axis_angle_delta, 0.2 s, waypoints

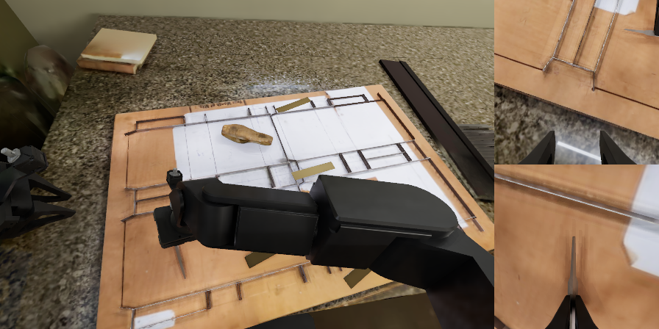R 391 215 34, -13 39 -91, 29 -87 -41, 4. L 437 389 129, 23 -45 -86, -88 -47 1, 33. Camera 284 110 506, 50 -11 -86, -9 -99 8

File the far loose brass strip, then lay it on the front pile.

right position: 0.2 0.0 -0.5; rotation: -0.67 -0.58 -0.46 0.8; gripper: 0.0
left position: 0.0 0.0 0.0; rotation: -0.02 -0.04 1.00 0.1; gripper: 3.4
